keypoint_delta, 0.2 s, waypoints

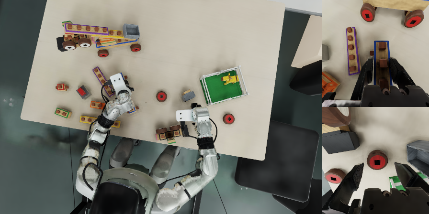R 160 902 25, 0 100 1, -6 -1 100, 71. L -180 881 182, -25 70 67, 94 0 35, 31. Camera 935, 0 100 7, 100 0 0

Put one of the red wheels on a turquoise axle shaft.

R501516498500500496496500504 L501502499469500487527500509
